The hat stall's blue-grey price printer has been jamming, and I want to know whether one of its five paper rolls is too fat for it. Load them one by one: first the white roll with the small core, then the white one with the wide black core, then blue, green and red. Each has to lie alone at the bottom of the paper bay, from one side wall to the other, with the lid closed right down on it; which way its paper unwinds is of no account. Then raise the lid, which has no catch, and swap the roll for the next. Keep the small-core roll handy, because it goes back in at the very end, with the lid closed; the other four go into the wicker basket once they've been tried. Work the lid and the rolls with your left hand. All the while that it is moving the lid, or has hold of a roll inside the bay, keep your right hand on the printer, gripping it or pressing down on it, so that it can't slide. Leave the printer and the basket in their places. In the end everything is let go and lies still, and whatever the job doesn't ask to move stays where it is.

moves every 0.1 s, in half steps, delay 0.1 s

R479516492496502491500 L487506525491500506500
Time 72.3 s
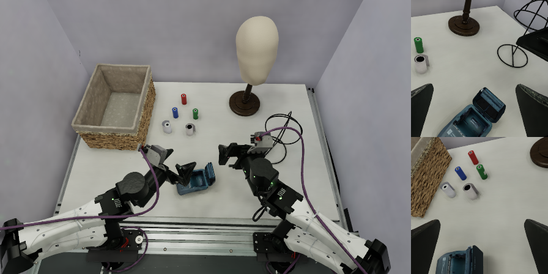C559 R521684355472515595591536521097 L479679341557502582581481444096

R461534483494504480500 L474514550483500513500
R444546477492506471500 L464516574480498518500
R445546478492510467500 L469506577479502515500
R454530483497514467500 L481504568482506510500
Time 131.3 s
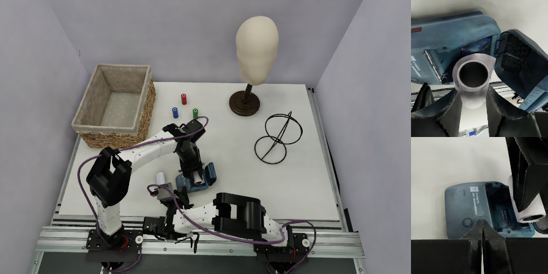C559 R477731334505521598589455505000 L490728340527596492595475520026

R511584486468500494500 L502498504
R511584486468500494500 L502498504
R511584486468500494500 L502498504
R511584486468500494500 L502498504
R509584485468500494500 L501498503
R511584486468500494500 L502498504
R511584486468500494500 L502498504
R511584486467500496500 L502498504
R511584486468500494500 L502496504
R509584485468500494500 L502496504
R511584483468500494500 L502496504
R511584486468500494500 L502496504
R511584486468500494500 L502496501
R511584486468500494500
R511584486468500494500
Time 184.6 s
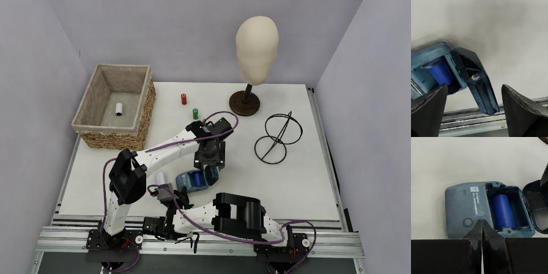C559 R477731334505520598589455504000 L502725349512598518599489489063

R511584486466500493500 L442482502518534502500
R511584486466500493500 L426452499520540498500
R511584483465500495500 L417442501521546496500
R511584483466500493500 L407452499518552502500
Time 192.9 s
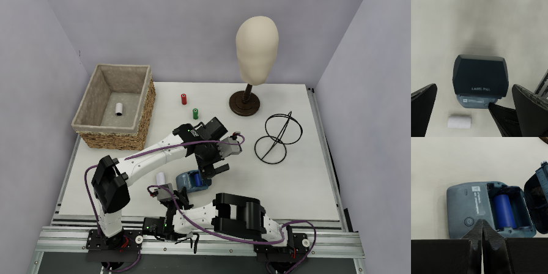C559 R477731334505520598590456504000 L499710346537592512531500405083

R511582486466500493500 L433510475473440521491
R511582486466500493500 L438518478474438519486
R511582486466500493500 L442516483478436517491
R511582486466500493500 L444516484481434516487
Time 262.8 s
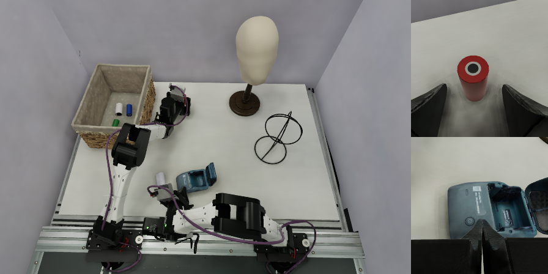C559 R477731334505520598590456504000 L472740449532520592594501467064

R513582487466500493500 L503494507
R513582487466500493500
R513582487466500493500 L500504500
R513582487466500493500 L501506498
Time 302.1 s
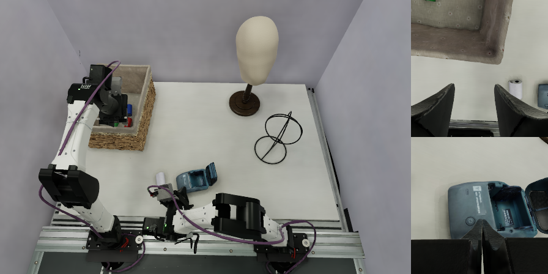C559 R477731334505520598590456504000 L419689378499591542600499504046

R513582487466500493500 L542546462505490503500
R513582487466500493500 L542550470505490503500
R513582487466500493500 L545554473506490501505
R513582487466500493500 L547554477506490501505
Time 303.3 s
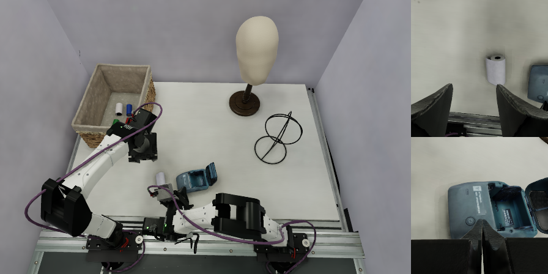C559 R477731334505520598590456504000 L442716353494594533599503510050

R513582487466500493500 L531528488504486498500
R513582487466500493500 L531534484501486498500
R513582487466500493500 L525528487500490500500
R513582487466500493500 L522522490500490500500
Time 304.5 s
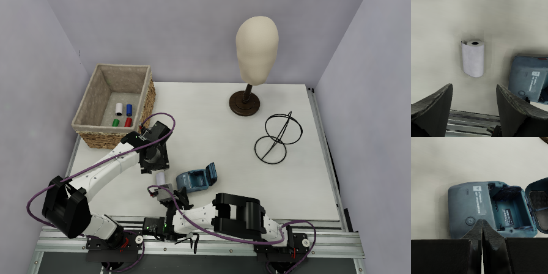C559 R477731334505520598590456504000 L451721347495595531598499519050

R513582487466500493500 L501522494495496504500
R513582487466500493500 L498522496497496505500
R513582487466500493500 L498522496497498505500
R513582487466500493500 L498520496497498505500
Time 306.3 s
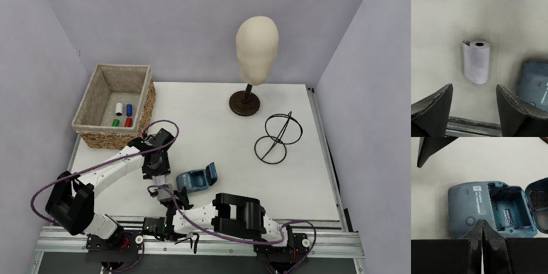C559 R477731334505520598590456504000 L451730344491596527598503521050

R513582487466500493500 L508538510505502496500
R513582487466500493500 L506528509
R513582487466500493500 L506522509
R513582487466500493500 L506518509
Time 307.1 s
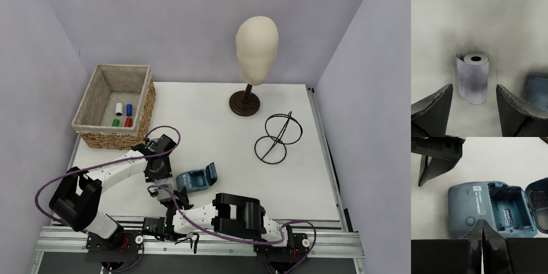C559 R477731334505520598590456504000 L451739345493595529598501521050

R513582487466500493500 L502514504
R513582487466500493500 L502508504
R513582487466500493500 L502504501
R513582487466500493500
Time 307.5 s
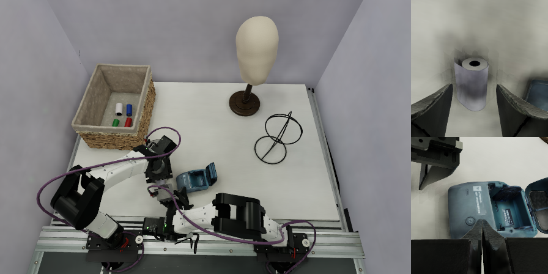C559 R477731334505520598590456504000 L452741345493595529598501521050

R513582487466500493500
R513582487466500493500
R513582487466500493500
R513582487466500493500
R513582487466500493500
R513582487466500493500 L500500500500500500460
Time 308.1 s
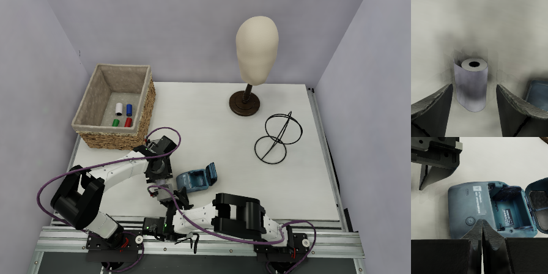C559 R477731334505520598590456504000 L452741345493595529598501521050

R513582487466500493500 L500500500500500500460
R513582487466500493500 L500500500500500500470
R513582487466500493500 L500500500500500500485
R513582487466500493500 L500500500500500500485
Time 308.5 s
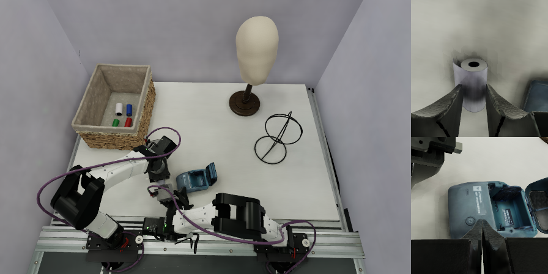C559 R477731334505520598590456504000 L452741345493595529598501521025

R513582487466500493500 L500500500500500500485
R513582487466500493500 L500460500
R513582487466500493500 L500420500
R513582487466500493500 L522394502499500497490
R513582487466500493500 L548376511503502492490
R513582487466500493500 L567394509501502494490
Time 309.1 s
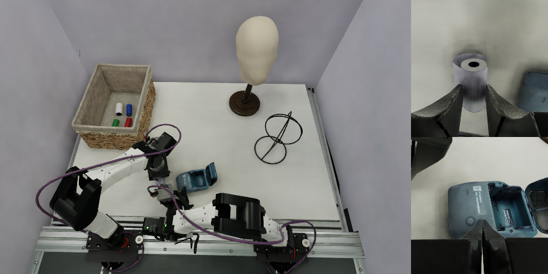C559 R477731334505520598590456504000 L454731347494595530598500520025

R513582487466500493500 L571422499496500495490
R513582487466500493500 L573444496492496497490
R513582487466500493500 L572458497491494499490
R513582487466500493500 L573454496494492499490
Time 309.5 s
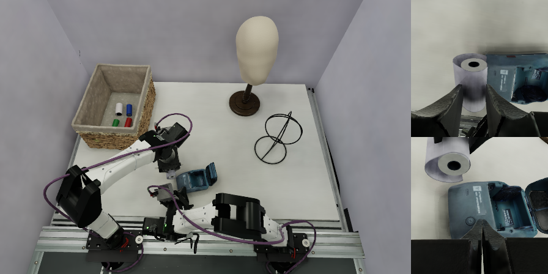C559 R477731334505520598590456504000 L465722348497595531599498517025

R513582487466500493500 L578446496498492496490
R513582487466500493500 L576446483501492494490
R513582487466500493500 L574448475503492492490
R513582487466500493500 L564476469506492490490
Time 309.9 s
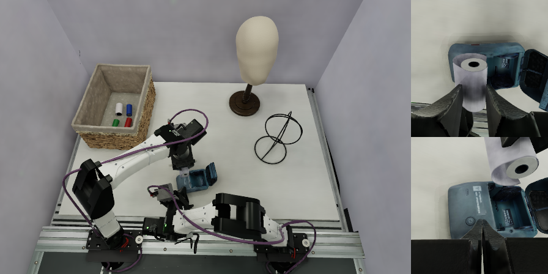C559 R477731334505520598590456504000 L479716347500595531599495517025

R513582487466500493500 L557496472509492489490
R513582487466500493500 L537506483508490491490
R513582487466500493500 L524522499507490493490
R513582487466500493500 L515528509505490496490
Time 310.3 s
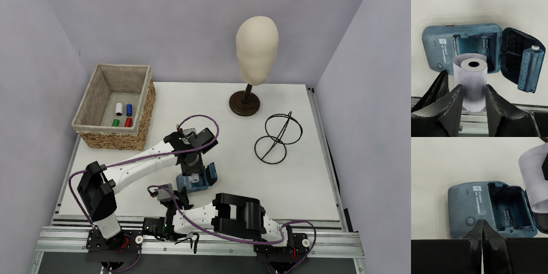C559 R477731334505520598590456504000 L487716341503595532598491516025

R513582487466500493500 L512530515505492496490
R513582487466500493500 L515528514504494498490
R513582487466500493500 L512524512504494498490
R513582487466500493500 L512520512504494498490
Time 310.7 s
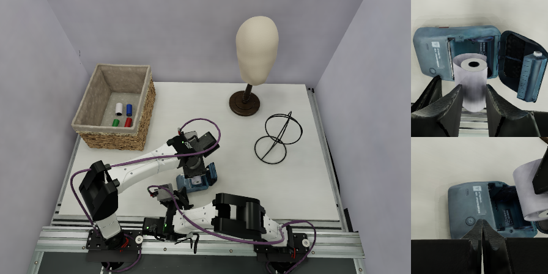C559 R477731334505520598590456504000 L489721342503594533598490518025

R513582487466500493500 L508518510504496498490
R513582487466500493500 L509518508
R513582487466500493500 L509520508
R513582487466500493500 L507518507
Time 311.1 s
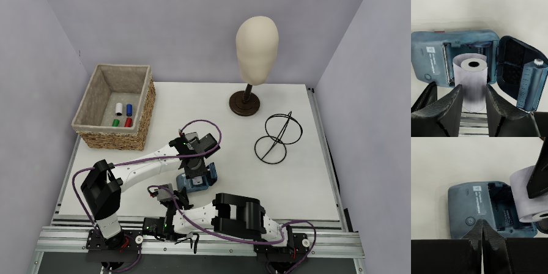C559 R477731334505520598590456504000 L490723343504594534598490518025

R513582487466500493500 L506512506
R513582487466500493500 L504506505
R513582487466500493500 L504502505
R513582487466500493500 L502502504
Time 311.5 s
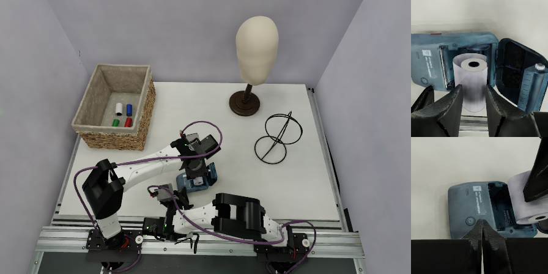C559 R477731334505520598590456504000 L490725343504594534598489518025

R513582487466500493500 L502502504
R513582487466500493500
R513582487466500493500
R513582487466500493500
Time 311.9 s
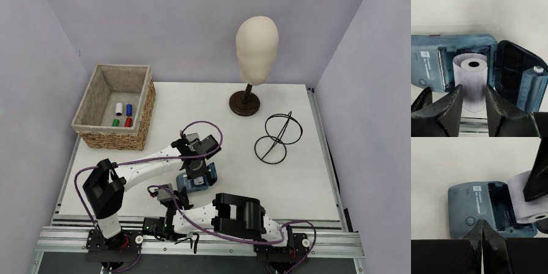C559 R477731334505520598590456504000 L491725343503594535598489519025

R513582487466500493500
R513582487466500493500
R513582487466500493500 L498514499498500503490
R513582487466500493500 L497532498493500507490
R513582487466500493500 L497544498491500511490
R513582487466500493500 L495548497491500511490
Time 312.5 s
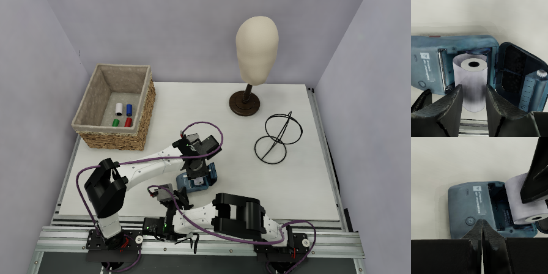C559 R477731334505520598590456504000 L490728343501594534598491520025

R513582487466500493500 L497538498493500507490
R513582487466500493500 L500526500
R513582487466500493500 L502522501
R513582487466500493500 L500524500
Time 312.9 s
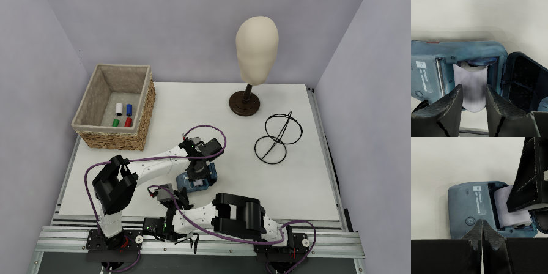C559 R477731334505520598590456504000 L490734343498595531598496520025

R513582487466500493500 L498524499
R513582487466500493500 L497524501
R513582487466500493500 L499522502
R513582487466500493500 L499516502
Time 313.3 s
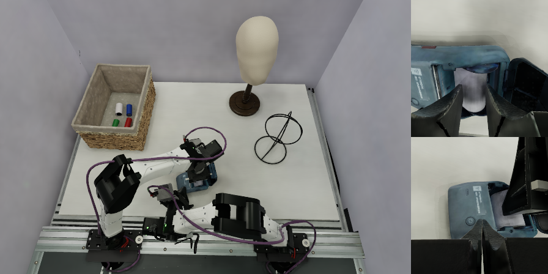C559 R477731334505520598590456504000 L491737343497595531598496520025

R513582487466500493500 L498512499
R513582487466500493500 L498506499
R513582487466500493500 L497504498
R513582487466500493500 L497504498
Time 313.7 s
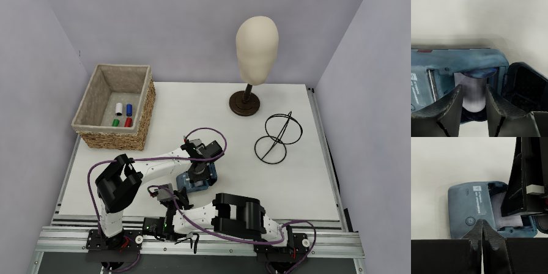C559 R477731334505520598590456504000 L491738344498595531598496520025

R513582487466500493500 L495504497
R513582487466500493500 L495504497
R513582487466500493500 L498504496
R513582487466500493500
R513582487466500493500
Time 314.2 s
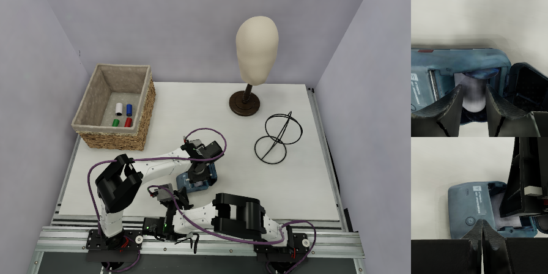C559 R477731334505520598590456504000 L491738343497595531598496520025

R513582487466500493500
R513582487466500493500
R513582487466500493500
R513582487466500493500 L501498498501500498507
R513582487466500493500
R513582487466500493500 L501498498501500498514
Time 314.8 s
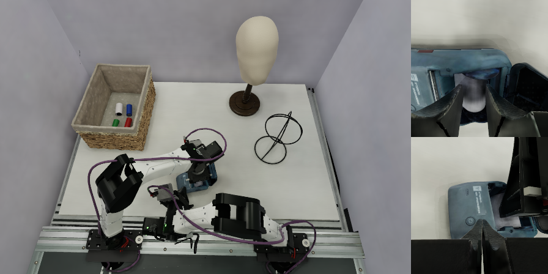C559 R477731334505520598590456504000 L490739343497595531598497520025

R513582487466500493500 L500496500501500498509
R513582487466500493500 L502490501501500498506
R513582487466500493500 L500484500
R513582487466500493500 L497454498
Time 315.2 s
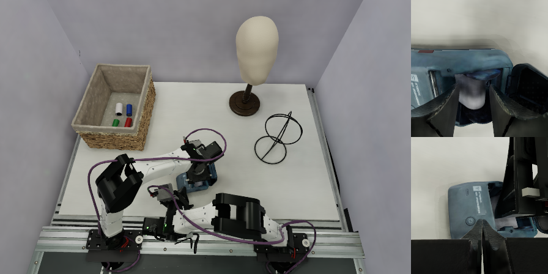C559 R477731334505520598590456504000 L490739343497595530598497520035

R513582487466500493500 L492422497499502497500
R513582487466500493500 L496386502493504484509
R513582487466500493500 L504356512489506472509
R513582487466500493500 L512350519487508464517
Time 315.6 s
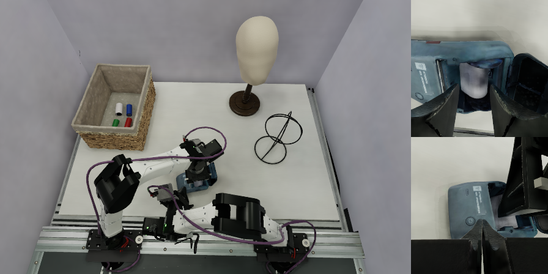C559 R477731334505520598590456504000 L490731343500596527598494520042

R513582487466500493500 L517360518483510463511
R513582487466500493500 L534396507486512473514
R513582487466500493500 L550426498491512480507
R513582487466500493500 L560464497498510492509
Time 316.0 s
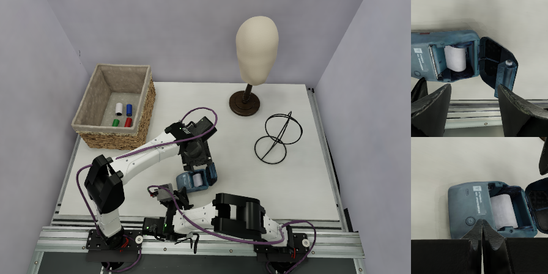C559 R477731334505520598590456504000 L495712348517596524596478519058

R513582487466500493500 L563500501502508501500
R513582487466500493500 L550536495500506507500
R513582487466500493500 L533552499501504510500
R513582487466500493500 L514558508504500509500
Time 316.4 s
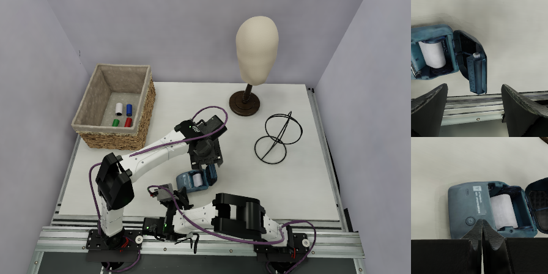C559 R476731334505520598590456504000 L502715346517596521597479514062

R513582487466500493500 L507566516506500509500
R513582487466500493500 L488556512507500507500
R513582487466500493500 L474540508506502506500
R513582487466500493500 L454506502507504500500
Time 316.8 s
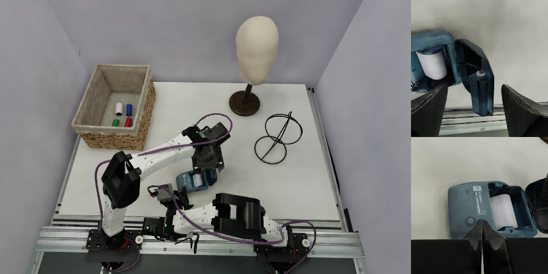C559 R476731334505520598590456504000 L501726345512597519598485513062

R513582487466500493500 L443472500509506494500
R513582487466500493500 L426452501512508488500
R513582487466500493500 L415446501510510487500
R513582487466500493500 L415470497504512493500
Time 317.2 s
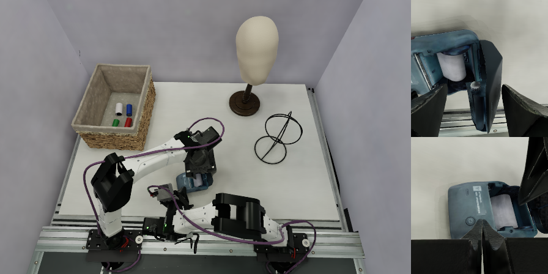C559 R476731334505520598590456504000 L494726344514597520598484511063

R513582487466500493500 L423492495501514498500
R513582487466500493500 L445512494500516500500
R513582487466500493500 L457520494500516500500
R513582487466500493500 L469516500500516496500
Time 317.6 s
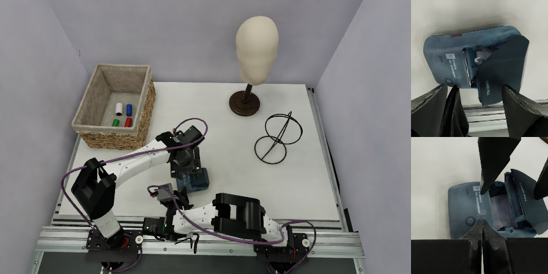C559 R476731334505520598590456504000 L480728342512598518599486507063

R513582487466500493500 L481510507503514492500
R513582487466500493500 L495472527510506487514
R513582487466500493500 L506440544517498484514
R513582487466500493500 L518398563526486481529
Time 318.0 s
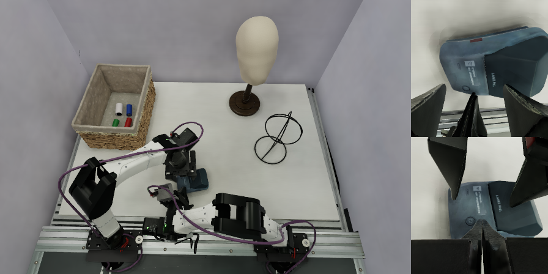C559 R476731334505520598590456504000 L476730342513598516599487505076

R513582487466500493500 L526364580533478478520
R513582487466500493500 L524380564528482482514
R513582487466500493500 L508416540519486488500
R513582487466500493500 L492458516509490496500
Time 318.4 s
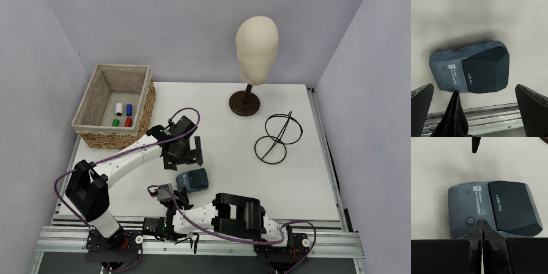C559 R476731334505520598590456504000 L481716351521593529597476508095

R513582487466500493500 L489478507504492500500
R513582487466500493500 L490478508504494500500
R513582487466500493500 L491476511506494499500
R513582487466500493500 L495476511506494499500
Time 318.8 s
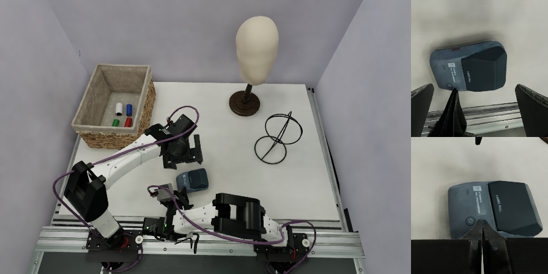C559 R476731334505520598590456504000 L480716351519594528597478510095

R513582487466500493500 L500476512507496497500
R513582487466500493500 L504480509507498497500
R513582487466500493500 L502488504
R513582487466500493500
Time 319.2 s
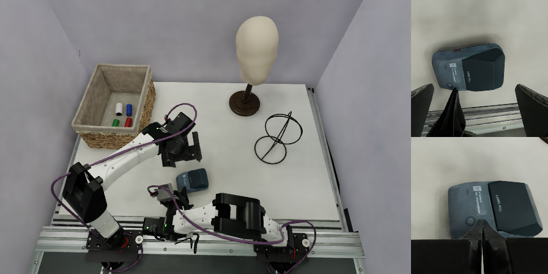C559 R476731334505520598590456504000 L480713352519593531596476511095

R513582487466500493500
R513582487466500493500 L503504499
R513582487466500493500 L503504499
R513582487466500493500 L503504499
R513582487466500493500
R513582487466500493500
R513582487466500493500
R513582487466500493500
R513582487466500493500
R513582487466500493500
R513582487466500493500
R513582487466500493500
R513582487466500493500
R513582487466500493500
R512558488471500494500 L481486512508494491500
R508534491477500495500 L459468524519488481500
R507510493482500496500 L441452534527482475500
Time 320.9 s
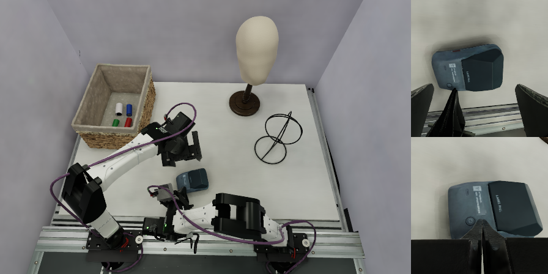C559 R476731334505520598590456504000 L479713353520592533596475512095

R503488495487500499500 L427438537532478468500
R503468499488496500514 L437430541535480465500
R503450502493490500508 L443438540535484465500
R503438502493482503515 L465464526524492477500
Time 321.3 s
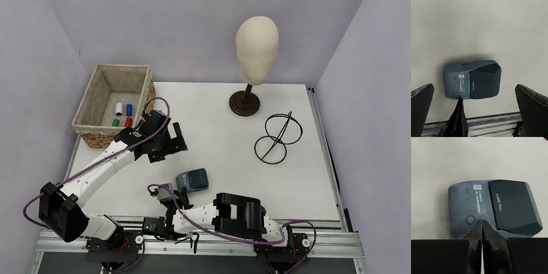C559 R477731333505523597589455506006 L467704359526583550589460520095

R497428505496474510505 L486482515514500485500
R486424508495464516521 L507496504507506493500
R476426509493456519516 L510506499502508497500
R471428508490450520528 L505510496501506498500
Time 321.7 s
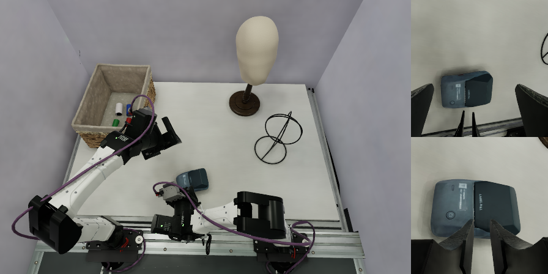C559 R482726332494527596586453519024 L464699362529576558585452520095

R467428508489446521517 L505510496499506497500
R470430507489442521529 L503510495
R471432505489440521518 L502502497
R470442503493454519513
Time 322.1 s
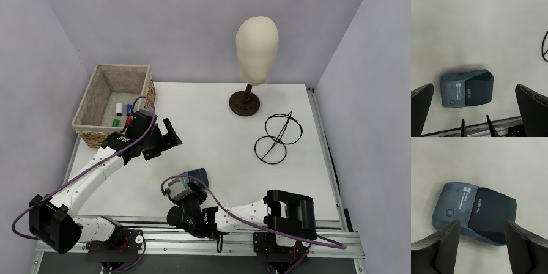C559 R483720332471534589581460542056 L465701361531576557585451519095

R468444502493456519517 L499496502
R471450498494458517516 L497496501
R481456500495458516512 L496498500
R482454503498470515500 L496498500
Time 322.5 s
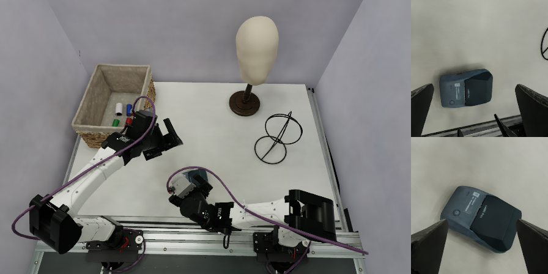C559 R482717332453538580573466559079 L465701361532576556585451518095

R478452501498470518517
R478452498498468518517
R486452501497466517513
R487446502498468518500
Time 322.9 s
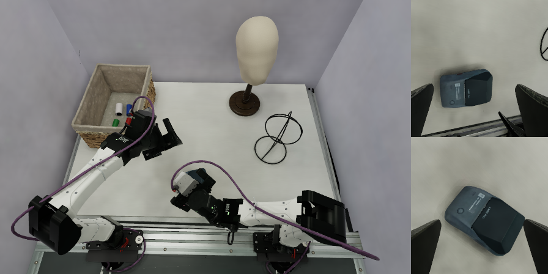C559 R482715331442540571565471570095 L465700361532576557585450518095

R483452501501474514500
R485466498503482511500
R487476499503488507500
R489476503505492508500
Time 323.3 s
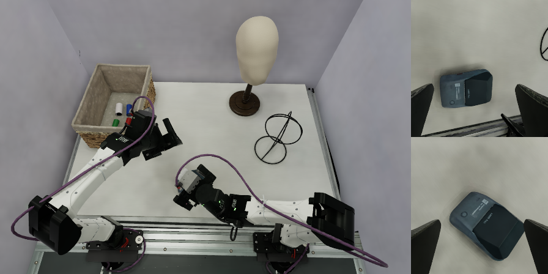C559 R481712331435540565560475576095 L465700361532576557585450518095

R491474504505494508500
R491472506505496510500
R493472507505498510500
R493474507505498510500
